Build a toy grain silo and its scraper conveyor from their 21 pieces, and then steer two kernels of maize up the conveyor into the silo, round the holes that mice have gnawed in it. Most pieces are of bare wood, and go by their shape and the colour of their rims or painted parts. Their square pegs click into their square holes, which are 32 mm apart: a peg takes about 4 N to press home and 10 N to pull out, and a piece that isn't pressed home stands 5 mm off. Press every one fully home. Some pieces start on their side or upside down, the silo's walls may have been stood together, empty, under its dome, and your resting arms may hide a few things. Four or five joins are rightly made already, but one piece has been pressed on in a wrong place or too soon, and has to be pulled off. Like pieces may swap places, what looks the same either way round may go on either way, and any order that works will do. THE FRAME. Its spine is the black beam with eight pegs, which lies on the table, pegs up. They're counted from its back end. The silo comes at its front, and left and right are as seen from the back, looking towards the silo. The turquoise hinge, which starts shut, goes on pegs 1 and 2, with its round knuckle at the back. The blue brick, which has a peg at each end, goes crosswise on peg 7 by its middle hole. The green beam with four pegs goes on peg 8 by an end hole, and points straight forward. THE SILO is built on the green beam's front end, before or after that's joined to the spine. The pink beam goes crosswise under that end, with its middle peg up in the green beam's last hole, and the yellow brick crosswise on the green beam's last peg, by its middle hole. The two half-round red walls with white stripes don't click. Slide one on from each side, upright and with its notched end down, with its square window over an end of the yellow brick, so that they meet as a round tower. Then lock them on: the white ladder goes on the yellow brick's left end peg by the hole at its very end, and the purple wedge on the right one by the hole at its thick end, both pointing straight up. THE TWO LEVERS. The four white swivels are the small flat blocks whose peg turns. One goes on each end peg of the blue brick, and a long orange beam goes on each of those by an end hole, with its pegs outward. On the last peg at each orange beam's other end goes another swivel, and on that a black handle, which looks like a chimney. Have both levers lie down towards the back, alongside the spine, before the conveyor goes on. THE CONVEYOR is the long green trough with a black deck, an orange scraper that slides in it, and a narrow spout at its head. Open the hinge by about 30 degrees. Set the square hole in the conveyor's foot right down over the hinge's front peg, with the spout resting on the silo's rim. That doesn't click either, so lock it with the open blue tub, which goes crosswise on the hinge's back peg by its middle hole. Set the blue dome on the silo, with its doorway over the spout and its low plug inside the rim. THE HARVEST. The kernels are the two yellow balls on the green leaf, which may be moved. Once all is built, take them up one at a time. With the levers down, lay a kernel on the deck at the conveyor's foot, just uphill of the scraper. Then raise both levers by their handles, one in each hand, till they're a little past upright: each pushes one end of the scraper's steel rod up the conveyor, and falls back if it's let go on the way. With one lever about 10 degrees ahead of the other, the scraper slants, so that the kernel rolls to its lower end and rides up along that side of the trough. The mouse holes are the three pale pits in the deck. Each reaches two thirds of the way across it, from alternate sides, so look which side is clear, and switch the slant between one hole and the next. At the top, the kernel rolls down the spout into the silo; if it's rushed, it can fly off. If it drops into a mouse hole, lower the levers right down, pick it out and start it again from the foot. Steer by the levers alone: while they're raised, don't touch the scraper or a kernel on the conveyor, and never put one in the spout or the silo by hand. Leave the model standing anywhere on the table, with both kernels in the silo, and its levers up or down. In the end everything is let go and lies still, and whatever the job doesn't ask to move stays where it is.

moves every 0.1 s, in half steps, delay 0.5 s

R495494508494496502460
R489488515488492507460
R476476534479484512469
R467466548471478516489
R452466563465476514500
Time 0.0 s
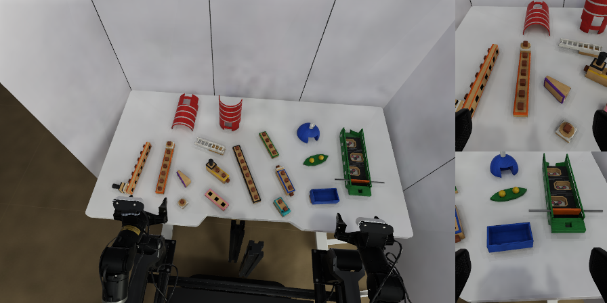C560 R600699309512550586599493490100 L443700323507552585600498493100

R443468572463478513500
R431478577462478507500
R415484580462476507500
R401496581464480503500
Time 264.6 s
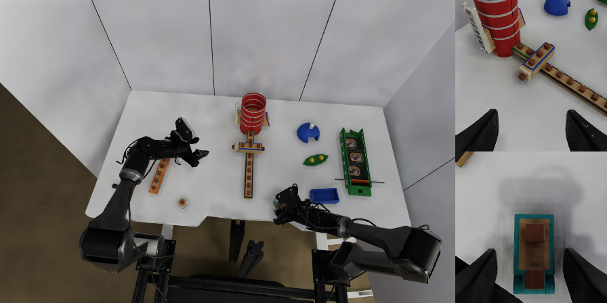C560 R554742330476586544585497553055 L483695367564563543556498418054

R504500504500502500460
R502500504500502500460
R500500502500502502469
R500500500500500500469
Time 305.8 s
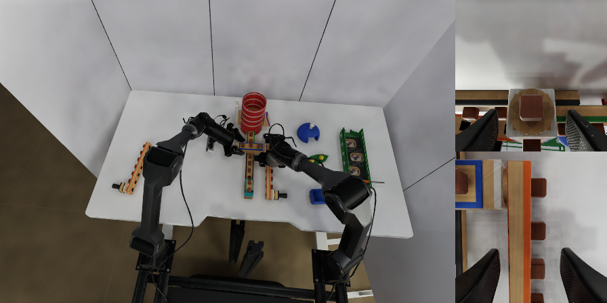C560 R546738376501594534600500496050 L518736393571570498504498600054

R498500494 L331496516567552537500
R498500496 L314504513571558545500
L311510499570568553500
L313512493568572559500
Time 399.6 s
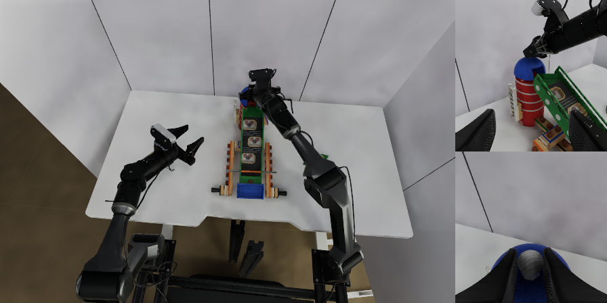C560 R527686426481549585598499522020 L479673366565517574575500434059

R504510500
R504510500
R504510500
R504510502
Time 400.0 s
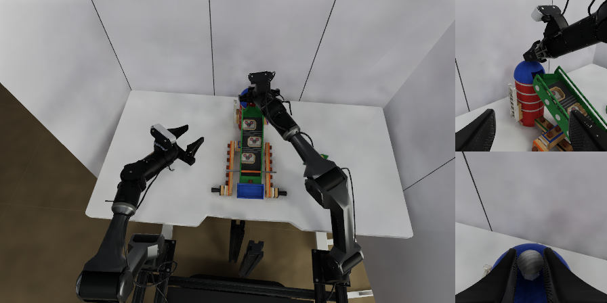C560 R527688426481548586598499522020 L479673366565517574575500434059

R504508500
R504508500
R502508500
R502508502
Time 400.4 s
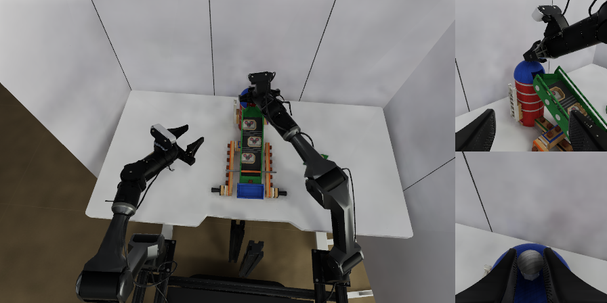C560 R527688426481547586598499522020 L479673366565517574575500434059

R502508502
R502506500
R502506500
R502506500
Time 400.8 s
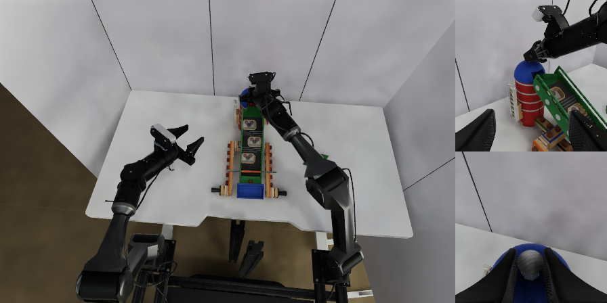C560 R527688426481547586598499522020 L479673366565517574575500434059

R502506500
R502506500
R502506500
R502506500
R502506500
R500504500
R500506500
R500504500
R500504500
R502504500
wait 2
R500504500498500498523
R500504500498500498523
R500502500500500500519
R496494500
R494490500
R494488500
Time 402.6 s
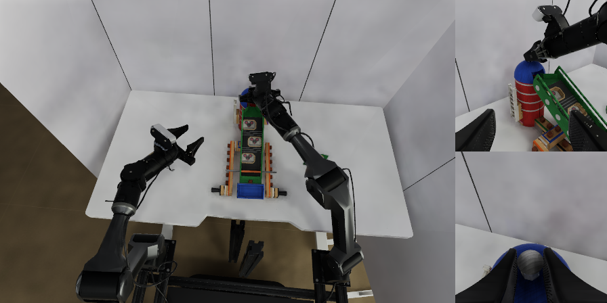C560 R528689426482548586598498521031 L479673366565517574575500434059

R494486500
R499480484
R504474468
R520460442498502502488
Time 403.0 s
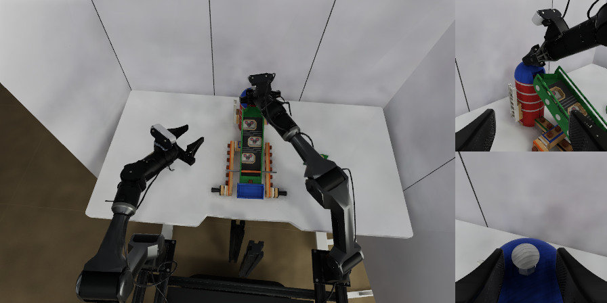C560 R528690426483550585598497521042 L479673366565517574575500434059

R533448424496504502488
R577468426482520503493
R622496437466536504500
R651540447450548505500
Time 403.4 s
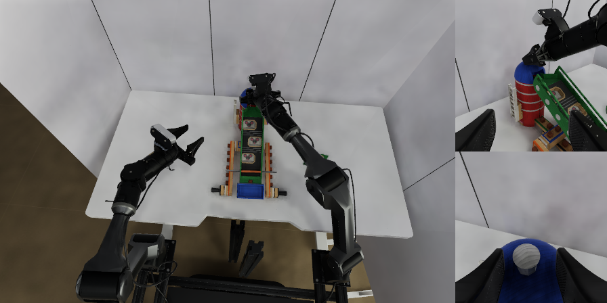C560 R529689424483549585598498521042 L479673366565517574575500434059

R663574451440552508500
R652598441437552512500
R637610430435548515500
R619616420437546514500
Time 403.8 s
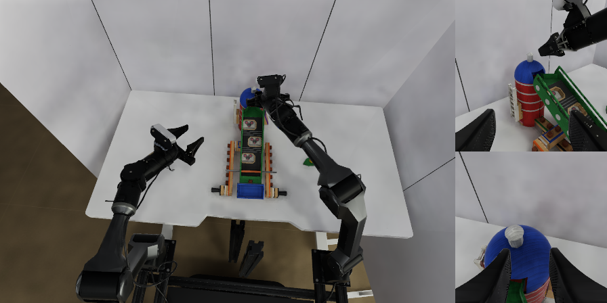C560 R538682414488553584599500514031 L479673366565517574575500434059

R606620410437542516500
R591622401441542516500
R581624396443540516500
R569624397449538514500
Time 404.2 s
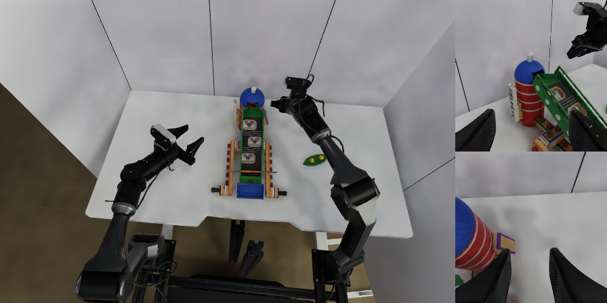C560 R566696406507579560598505481031 L479673366565517574575500434059

R559624402455536513500
R539604425469528510500
R523582452480518507500
R509546479492510505500
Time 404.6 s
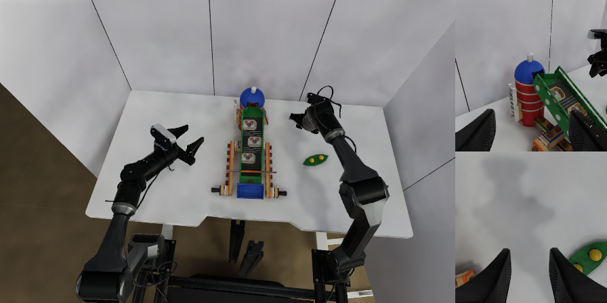C560 R582715392511594531591503458031 L479673366565517574575500434059

R501524492496504504500
R498514494
R498510494
R497510492
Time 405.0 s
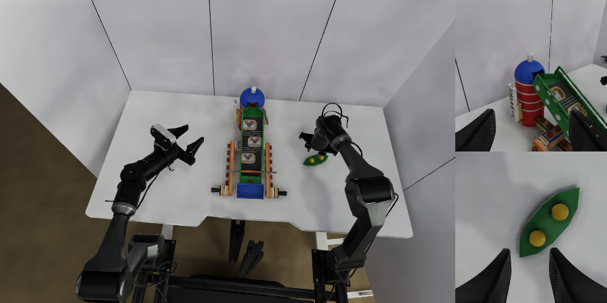C560 R589730381511599513584498446031 L479673366565517574575500434059

R497510492
R500510494
R500508496
R500504498
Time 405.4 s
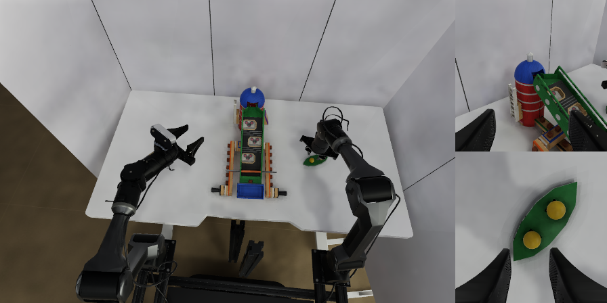C560 R589731381510599513583499445031 L479673366565517574575500434059

hold
hold
hold
R502514500 L506512502487500491480
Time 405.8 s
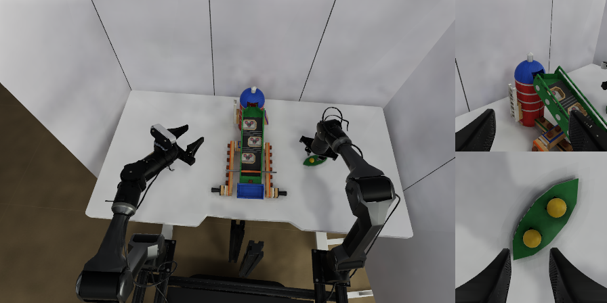C560 R589733380509599512583499444031 L479673366565517574575500434059

R502530502 L512522501473502482480
R504540504 L522544502444502468490
R505542508 L532564502421502455500
R505534510 L538582497400500451500
R503526510502500498500 L544590493390498450500
